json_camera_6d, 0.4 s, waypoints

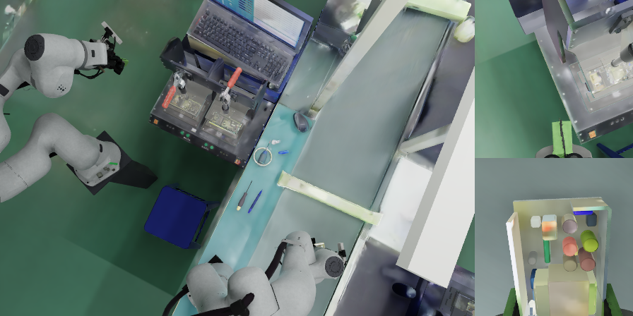R 320 418 1368, -1 16 99, 17 97 -16, 61. L -413 -351 1131, 36 -18 91, 68 72 -13, 0. Camera 1441, 0 -16 -99
{"right": {"position": [0.320, 0.418, 1.368], "rotation": [0.985, -0.168, 0.033, 0.171, 0.973, -0.157], "gripper": 0.061}, "left": {"position": [-0.413, -0.351, 1.131], "rotation": [0.635, -0.670, -0.384, 0.681, 0.721, -0.131], "gripper": 0.000}}

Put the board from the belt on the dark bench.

{"right": {"position": [0.403, 0.464, 1.298], "rotation": [0.999, 0.034, -0.002, -0.034, 0.986, -0.164], "gripper": 0.020}, "left": {"position": [-0.427, -0.351, 1.159], "rotation": [0.678, -0.362, -0.640, 0.275, 0.932, -0.235], "gripper": 0.000}}
